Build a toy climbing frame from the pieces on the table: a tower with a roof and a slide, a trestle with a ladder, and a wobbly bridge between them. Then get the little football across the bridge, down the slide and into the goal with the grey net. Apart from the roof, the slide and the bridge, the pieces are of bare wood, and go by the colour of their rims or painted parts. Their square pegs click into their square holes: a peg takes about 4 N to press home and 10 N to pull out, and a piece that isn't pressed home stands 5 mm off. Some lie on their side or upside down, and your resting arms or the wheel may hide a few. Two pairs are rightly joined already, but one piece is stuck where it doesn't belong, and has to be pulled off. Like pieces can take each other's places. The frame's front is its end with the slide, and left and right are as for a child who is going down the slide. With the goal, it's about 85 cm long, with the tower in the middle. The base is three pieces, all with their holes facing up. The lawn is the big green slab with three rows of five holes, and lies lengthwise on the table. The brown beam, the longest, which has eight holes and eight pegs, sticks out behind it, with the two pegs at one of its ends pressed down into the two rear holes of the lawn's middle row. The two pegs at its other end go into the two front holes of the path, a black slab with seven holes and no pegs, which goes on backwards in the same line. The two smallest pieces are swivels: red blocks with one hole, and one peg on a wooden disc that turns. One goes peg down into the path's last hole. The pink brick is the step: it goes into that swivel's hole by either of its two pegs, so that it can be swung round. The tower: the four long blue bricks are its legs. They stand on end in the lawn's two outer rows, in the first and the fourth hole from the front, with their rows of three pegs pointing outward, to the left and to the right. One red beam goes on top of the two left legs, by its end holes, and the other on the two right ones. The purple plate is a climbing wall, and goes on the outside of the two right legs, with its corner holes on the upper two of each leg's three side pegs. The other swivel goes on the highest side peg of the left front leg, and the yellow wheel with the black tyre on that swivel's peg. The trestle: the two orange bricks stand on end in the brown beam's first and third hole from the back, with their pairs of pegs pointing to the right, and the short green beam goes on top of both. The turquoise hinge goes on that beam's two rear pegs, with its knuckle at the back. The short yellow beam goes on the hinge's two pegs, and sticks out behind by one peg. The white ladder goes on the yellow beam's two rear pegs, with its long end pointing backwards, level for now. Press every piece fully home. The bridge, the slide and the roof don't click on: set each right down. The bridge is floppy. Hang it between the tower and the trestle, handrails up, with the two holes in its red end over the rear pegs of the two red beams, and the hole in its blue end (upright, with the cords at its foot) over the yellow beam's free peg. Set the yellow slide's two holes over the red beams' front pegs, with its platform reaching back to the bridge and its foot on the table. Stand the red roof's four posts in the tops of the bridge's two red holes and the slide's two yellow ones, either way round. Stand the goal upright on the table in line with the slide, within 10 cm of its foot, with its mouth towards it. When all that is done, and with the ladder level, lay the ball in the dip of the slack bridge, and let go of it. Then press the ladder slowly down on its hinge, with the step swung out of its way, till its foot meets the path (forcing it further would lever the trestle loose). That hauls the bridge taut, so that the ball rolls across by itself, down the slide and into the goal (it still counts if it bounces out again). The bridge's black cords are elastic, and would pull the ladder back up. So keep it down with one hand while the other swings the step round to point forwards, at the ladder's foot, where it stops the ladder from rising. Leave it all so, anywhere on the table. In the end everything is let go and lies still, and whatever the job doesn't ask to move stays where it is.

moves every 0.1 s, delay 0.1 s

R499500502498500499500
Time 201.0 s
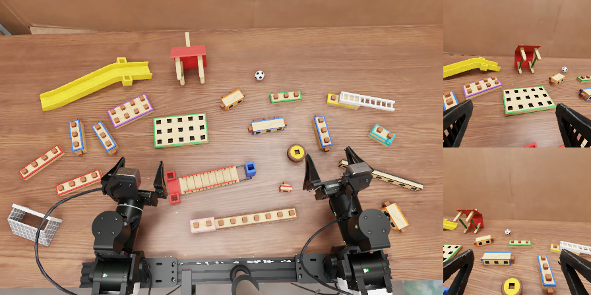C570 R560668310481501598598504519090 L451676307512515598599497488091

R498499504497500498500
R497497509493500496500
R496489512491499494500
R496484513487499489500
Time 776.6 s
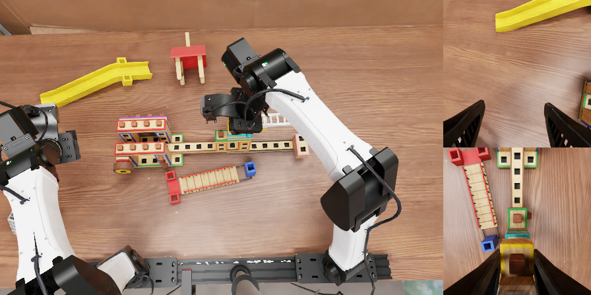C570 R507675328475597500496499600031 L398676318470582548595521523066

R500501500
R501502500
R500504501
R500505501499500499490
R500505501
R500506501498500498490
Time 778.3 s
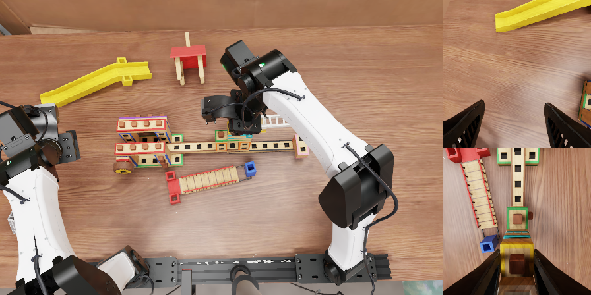C570 R507678328476597499496500600031 L398676318470582548595521523066

hold
R501504500
R502509499500500498490
R505516497498500496490
R509523496496501494490
R512531494494501492490
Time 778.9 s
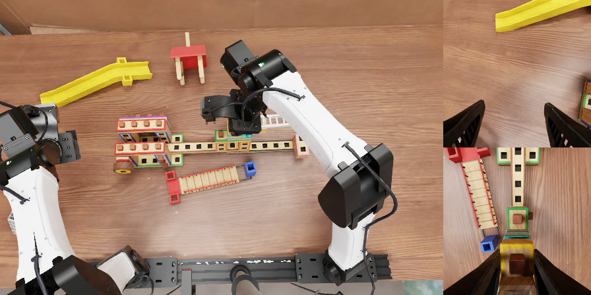C570 R507678329476597499496500600031 L398676318470582548595521523066

R514537491493501490490
R517544488491501488490
R521549486489501486490
R523553484488501485490
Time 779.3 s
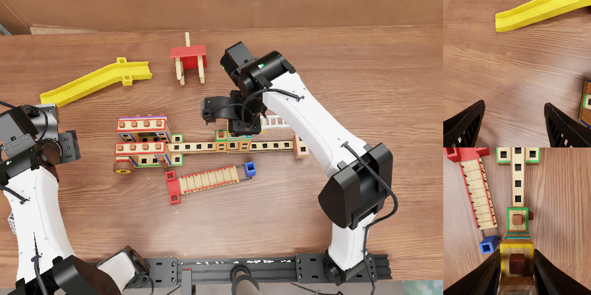C570 R507679328476597499496500600031 L398676318470582548595521523066

R525555483488500484490
R524555483488500484490
R524554484487500484490
R523554484487500484490
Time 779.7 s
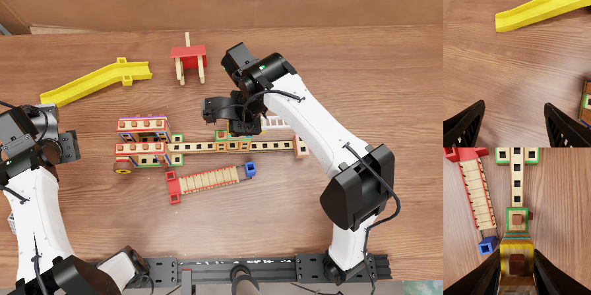C570 R507679329476597500496499600031 L398676318470582548595521523066

R523554484487500484490
R516538489491500488490
R509523494495500493490
R505512497498500497490
R501500500501501500490
R501498498
R501496498500500500490
R502496499
R501496500
R501496500
R501496500
R501496500
R501496500
R501496500
R501496500
R500498500
R500500501
hold
R501499501
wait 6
R500499499500501500523
R500499499500501500523
R500499499500501500519
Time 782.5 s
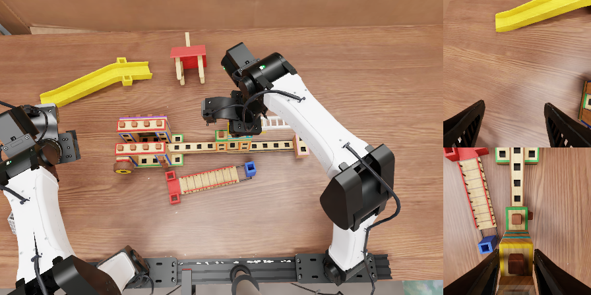C570 R507679329476597500496499600043 L398676318470582548595521523066

hold
hold
hold
hold
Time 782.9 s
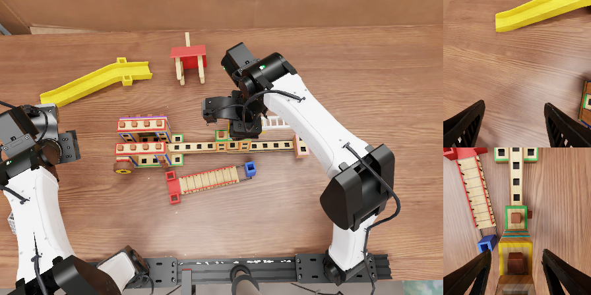C570 R508679329477597500497499600053 L398676318470582548595521523066

R500497499500500501500 L508501494499503500500
R500495498501500502500 L517502488498505499500
R501486498 L534506472495511499500
R503479497 L547509461493517500500
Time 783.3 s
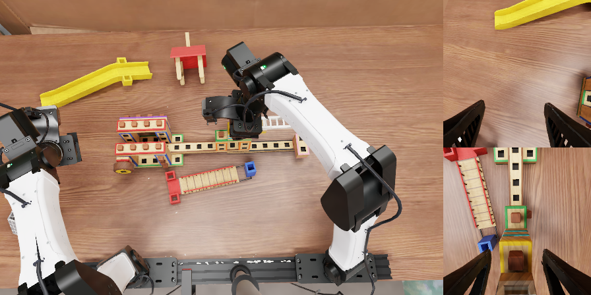C570 R508678329476597501497498600053 L400676315471583547595521522066

R503472494501506500500 L559513455490526500493
R501465492503513499500 L563515453488533501493
R504469486505528498500 L564519454485541501493
R505477481507540498500 L563522455484546502500
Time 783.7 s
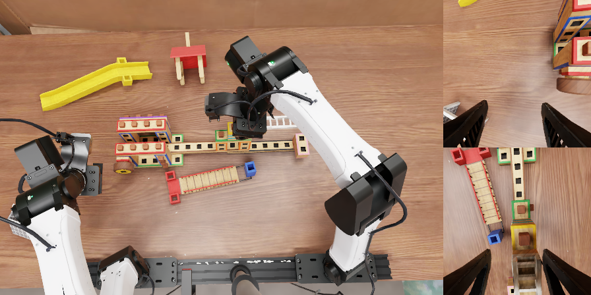C570 R510668326478597505509497600053 L421680297484590540597521491058

R509491473506551500500 L559523461483550503494
R514505473505557501500 L556524466483551503500
R518518474504561504495 L549522475484548504495
R519525476505562507495 L544522479484545504500
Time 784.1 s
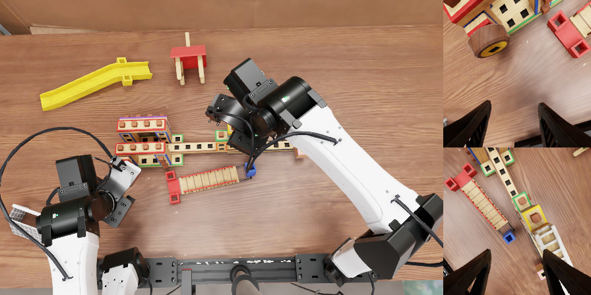C570 R511664316480596522549490587052 L438685286498596529582518445052

R520534477506558510500 L540521488485540505500
R520540479507555512500 L538521493485537505500
R520548482507545511500 L538520502486532505500
R518552485506537509500 L539516512489529505500
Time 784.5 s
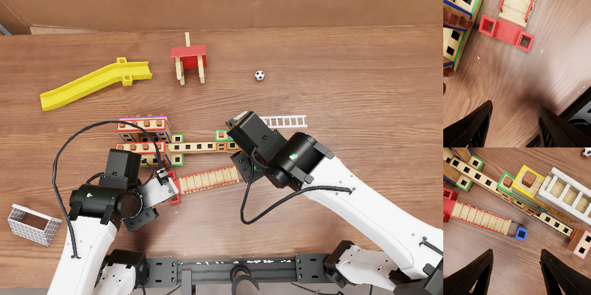C570 R516675306484590540590496544049 L455693283504600508544506410050

R517551490505526505500 L535511520493522504500
R514548493504518502500 L532508524497516503500
R512541499504512500500 L522510519499510501500
R510537502502508498500 L514514513500506501500
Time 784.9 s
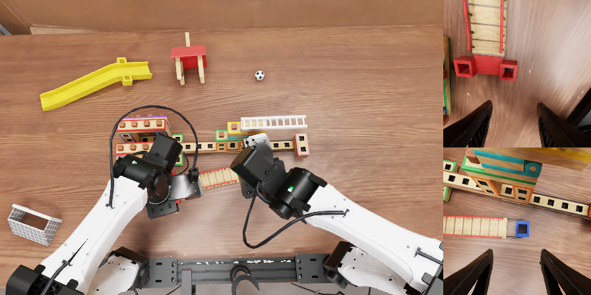C570 R519689303487587547597501525049 L464698288501600499526499403050

R508529504501504497500 L507513507500503500500
R507525503500502495500 L504512503
R507521501499501494500 L501509498
R507517500499501494500 L500507495498502501500
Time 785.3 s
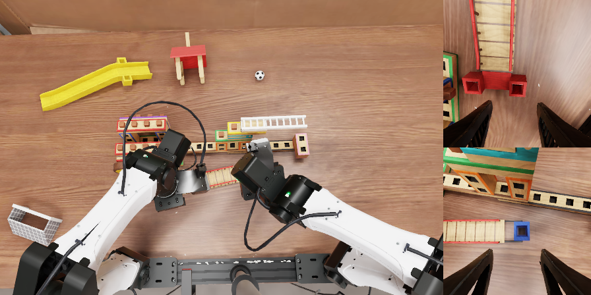C570 R519694304486586550598503521049 L467701292501600501524500403050

R506514501500501495500 L499506495498502501500
R506514501500501495500 L500505495498502501500
R507515500499501495500 L500505495498502501500
R507514500499501495500 L500505495498502501500
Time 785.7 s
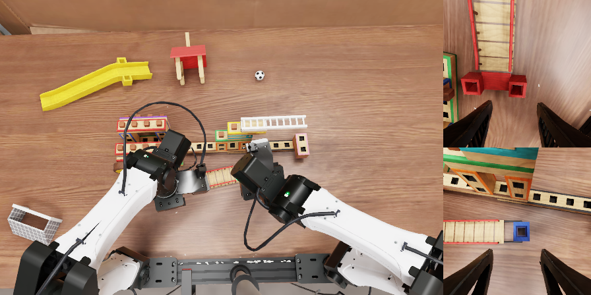C570 R519695304487586550598503521049 L467702292501600500524500403050

R506511500499501495500 L500504496
R503506501 L500503498
R502503501
hold
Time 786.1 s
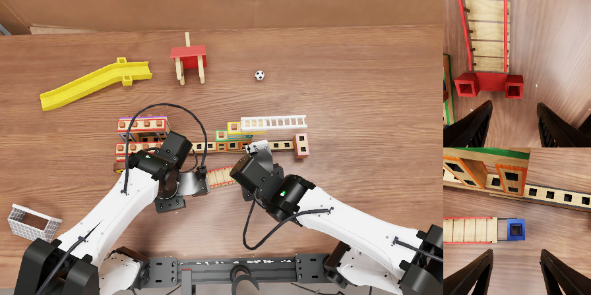C570 R521698304491587549598499520049 L467703290500600499522499403050

hold
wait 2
R499502500 L499502501
R499504501 L498503501
R498508503500499501500 L497507501
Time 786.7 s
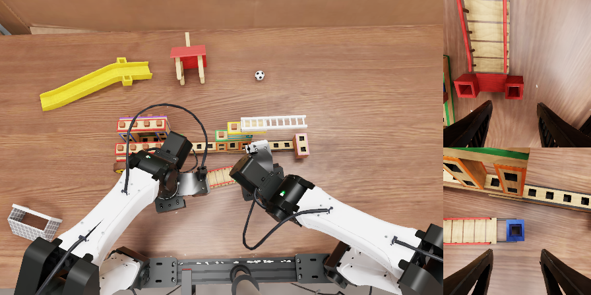C570 R520698304491587549598498520049 L467703291500600499522499402050

R498511504 L496510502501499501500
R498514504 L495514501
R499516504 L495516501
R499516504 L496516500
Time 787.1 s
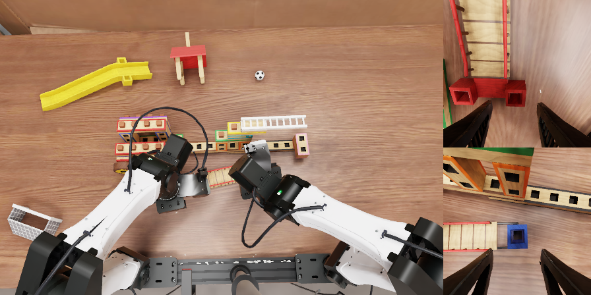C570 R519702307490586551598500519049 L467708291500600500521500402050

R499516503499497499500 L497515500
R499514502499497499500 L497513500
R499513501498497499500 L497511500
R499509500 L497507500
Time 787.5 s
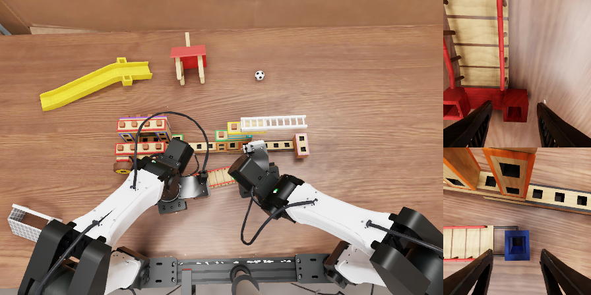C570 R519707308490586551598499519049 L467712291500600500521500402050

R499506499 L497504500
R499504498 L497502501
R499503498 L497502500
R498502498 L497502500
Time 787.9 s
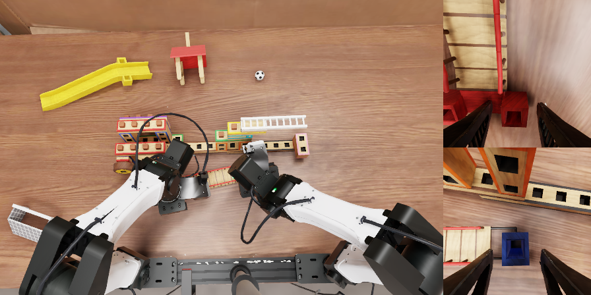C570 R520708308491586551598499520049 L466713291499600500521500402050

R498502498 L497502500
R498501498 L497502500
R498501499 L497502500
R498500499499499501460 L497502500500499500460
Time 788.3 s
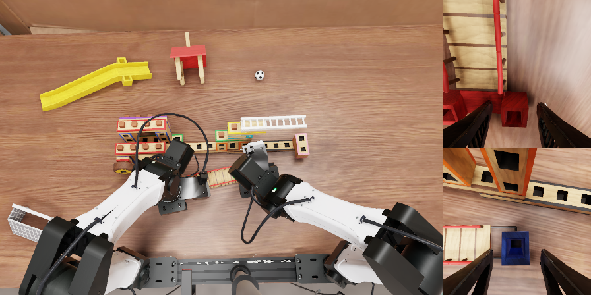C570 R519709308490586550598499521049 L466713291499600500521500402050

R499500499500499500460 L497502500500499500460
R499500500500500500474 L497502497498499500473
R499500500500500500476 L498503497498499500477
R499500500500500500476 L498503497498499500477
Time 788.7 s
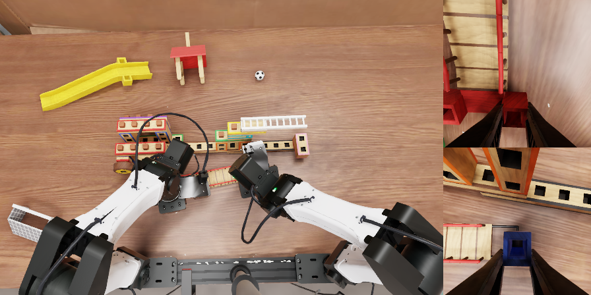C570 R519709308490586549598499521025 L466713292499600501521501402025

R499500500500500500476 L498502497498499500477
L498502497
L498502497
L498502497
L498502498
L498502497
L498502497
L498502497
L498502497
L498502497498499500509
L498502497
L498502497
L498502497
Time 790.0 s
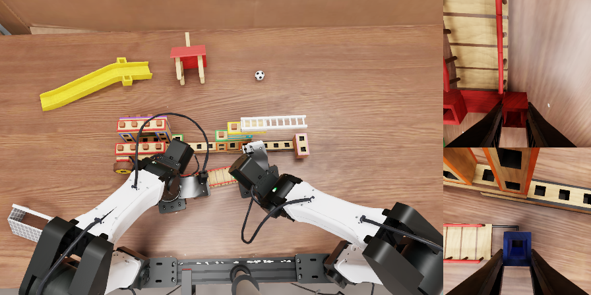C570 R519709308490586549598499521025 L466713292499600501520501402025

L498502497
L498502497
L498503497
L498503497
L497502497
L498502497
L498503497
L498503497
L497502497
R498496498 L500499497499500500500
R497492495 L503495496499501500500
R496482492 L505489493
R493471489 L507483492
R490459489503501503490 L508476493501499498500
R488450491506501505490 L510471498503499498500
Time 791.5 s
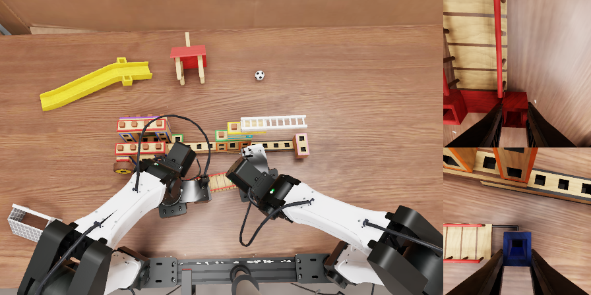C570 R519705303494589545598496521025 L467712286498600496520496402025

R488445495507502505490 L512464503505499497500
R489442497507502505490 L513460505505499497500
R490439502507502505490 L510453510505498497500
R491437506507502505490 L507449513505498496500
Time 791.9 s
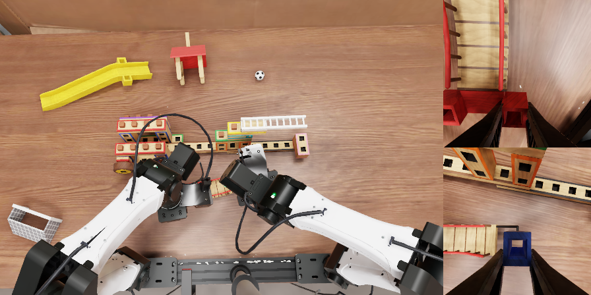C570 R517692300494589545598496521025 L468702284497600495519495402025

R493435510507502505490 L505445516506498496500
R495434512507502505490 L504442517506499496500
R495433515507503505490 L502441520505500496500
R495434516506503505490 L500441522505501496500
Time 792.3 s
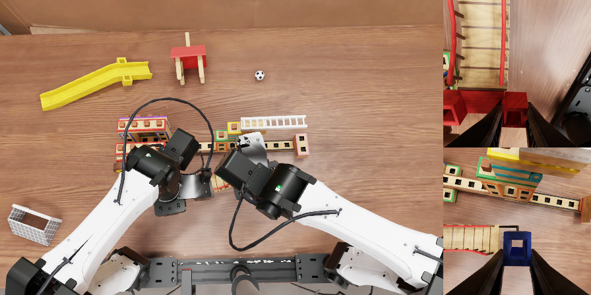C570 R515677301494589546598497520025 L469688286497600496518496402025

R494442520506504503490 L497446528505502496500
R494450523504505502490 L495452531503503497500
R493462529504506501490 L491463538503504497500
R493470534504506501490 L489472543503505497500
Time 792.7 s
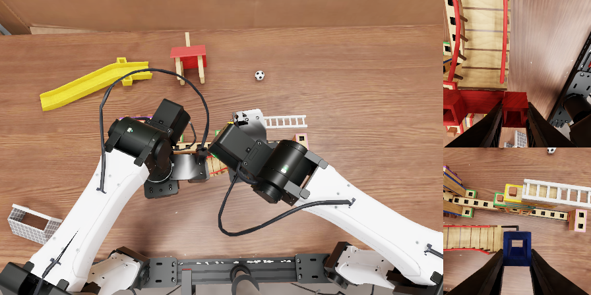C570 R512660307493587548599499516025 L467672295498600498516498401025

R493480535504507501490 L486482545502506497500
R494486535503507500490 L486487545502507498500
R495489531503507500490 L487490539502506498500
R496489527503506501490 L489491534502505498500
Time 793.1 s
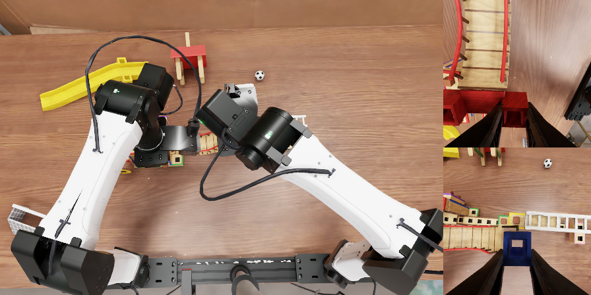C570 R507657318496587549600499510025 L463669309499600498509498400025

R498488519504505501490 L492490525502504498500
R500488514504504501490 L494490519502503498500
R502488508504503500490 L496490511502502498500
R504488506504502500490 L498491507502501498500
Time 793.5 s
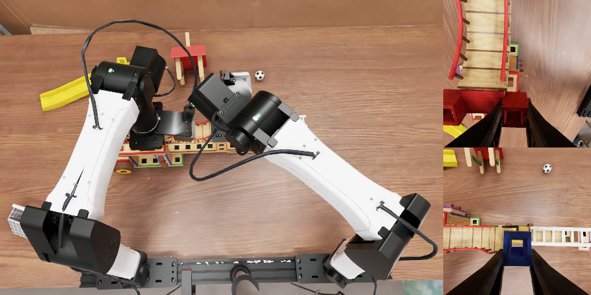C570 R505657324498587549600499506025 L460669317499600498505498400025

R504488504504502500490 L499491504502500498500
R504488504503501500490 L499491504
R504490504504501500490 L499493504502500498500
R504492504504501500490 L499495505503500498500
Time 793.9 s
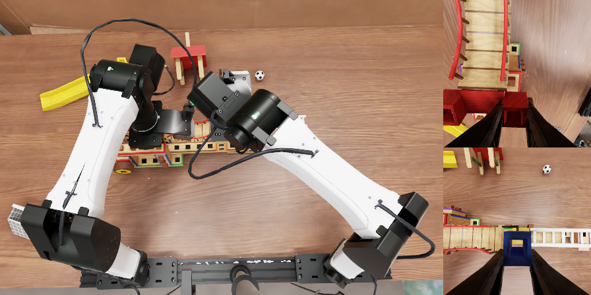C570 R505657325498587549600499505025 L460668318499600499504499400025

R504498503503501500490 L500501503
R504503503503501500490 L500506501
R505508502 L499510500
R507511500 L499511498
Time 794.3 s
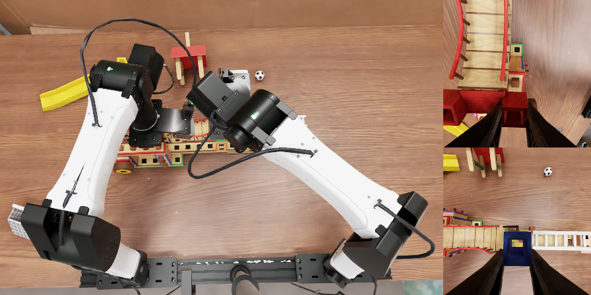C570 R504658325497587550600500505025 L460670319499600500504500400025

R507506499 L499508498
R508502499503501500490 L499505497
R508497499503501500490 L499501498
R508494499503501500490 L499498498
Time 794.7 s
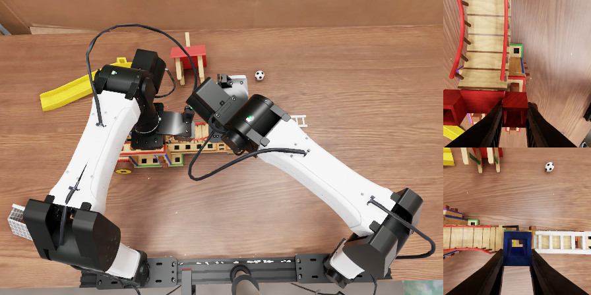C570 R504663326498587549600499505025 L460674318499600499504499400025

R508490499504501501490 L499497498
R508490499504501501490 L499497498
R508490499504501501490 L499497498
R508489499504501501490 L499496498
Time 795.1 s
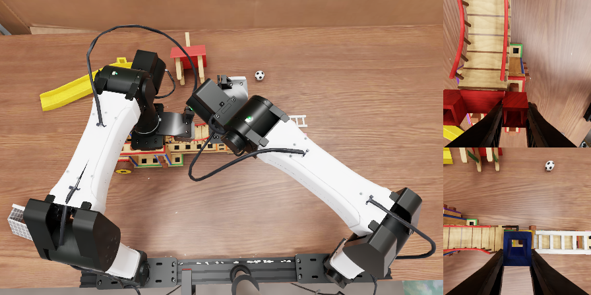C570 R504663325498587549600499505025 L460674318499600499504499400025

R506490500503501501490 L500496499
R504493501
R503498501
R502500501
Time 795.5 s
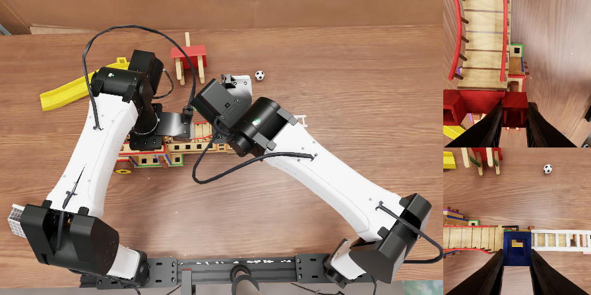C570 R505661325497586551600500505025 L459673318500600500504500400025

R502499501
R502499501
R501499501
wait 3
R501501501 L500503499
R501502501 L500504499500500499500
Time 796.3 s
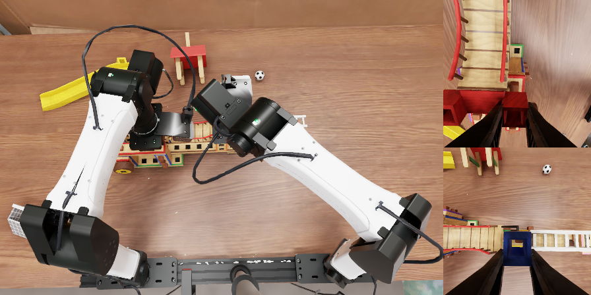C570 R506661325498586551600500505025 L459673318501600500504500400025

R502505501501501501490 L500507500501500498500
R501507501 L500508500502500497500
R502509500 L500509500502500496500
R502510500501502502490 L500509499502500496500
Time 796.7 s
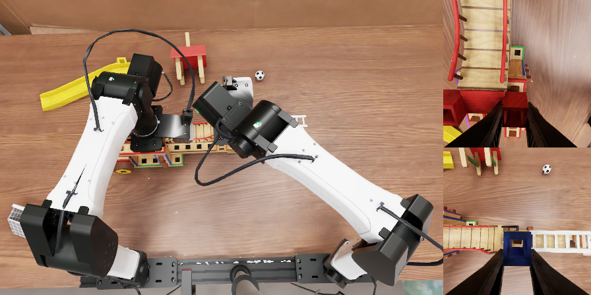C570 R506663325497585552600500505025 L459676318503600501504501400025

R502508500 L501506500502500496500
R502506500 L501503499502500497500
R501503501
R500502501
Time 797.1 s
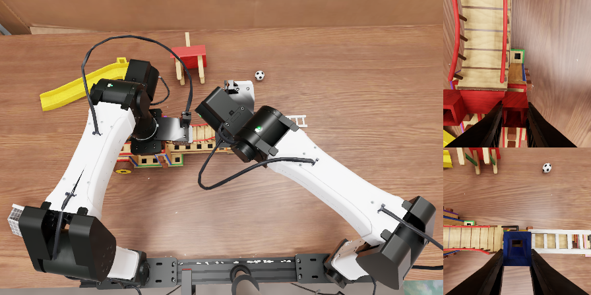C570 R507665325497585553600500505025 L460679318506600503505502400025

R500502502 L500498501
R500502502 L499498501
R500502501 L499498500
hold
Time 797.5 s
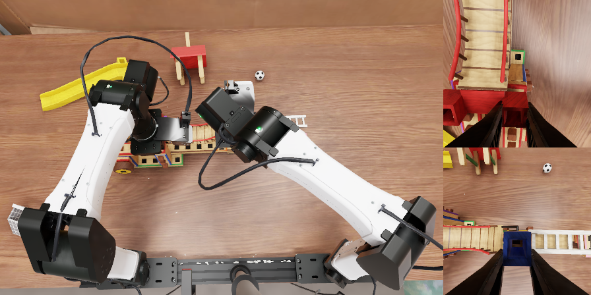C570 R507665325497585553600500505025 L460678318507600503505503400025

hold
hold
hold
hold
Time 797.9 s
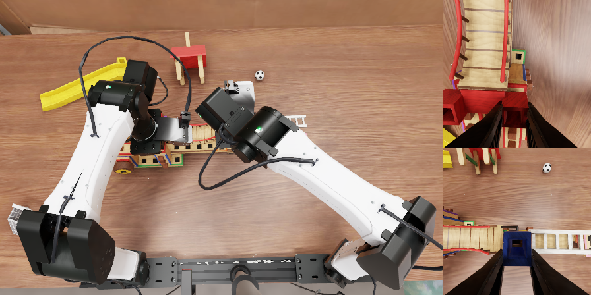C570 R507665325497585553600500505025 L460678318507600504505504400025

R500502501 L500501500
R500503501500501500490 L500502499499500500500
R500505501499501499490 L500504500498500501500
R500506502 L500505500
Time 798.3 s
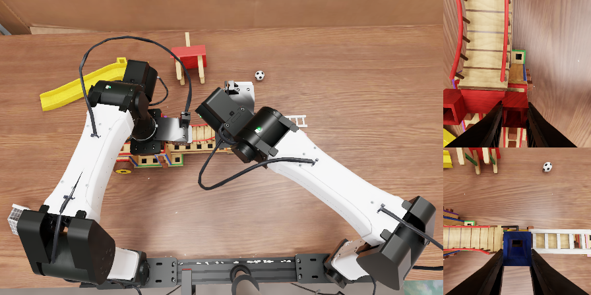C570 R507665325497585552600501505025 L460678318507600504504504400025

R499508502498500498490 L500507500497500501500
R499511502498501498490 L500509500496500501500
R499513503497501497490 L501510500495500501500
R498515503497501497490 L501512500495500501500
R498515503497500496490 L501512501495500501500
R499513503498500497490 L501510501496500501500
R499512502498500497490 L501510500496500501500
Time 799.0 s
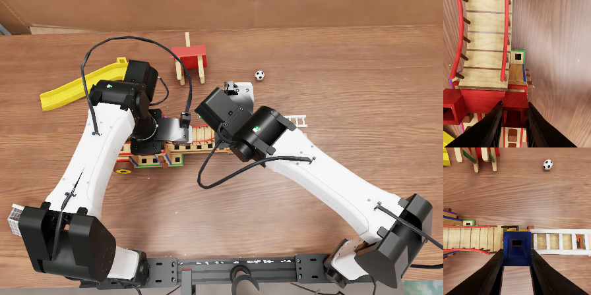C570 R507667325497586551600501504025 L460679318507600503504503400025

R499512502498500497490 L501510500496500501500
R499512502498500497490 L501510500496500501500
R499512502498500497490 L501510500496500501500
R499512502498500497490 L501509500496500501500
R499511501498500497490 L502505499
R500505501
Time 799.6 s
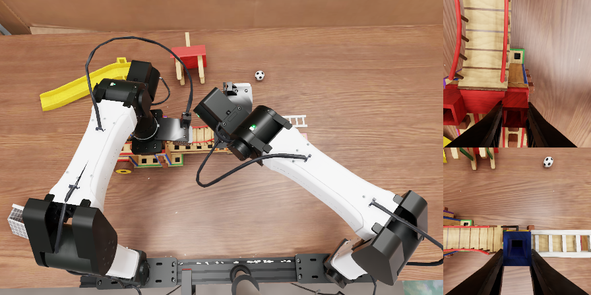C570 R507669325498586550600500504025 L459682319506600500504500400025

R499503500
R500503500
R500503500499500498523 L501500501500500500522
R500503500499500498523 L501500501500500500522
R499503500499499498518 L500500502501500500512
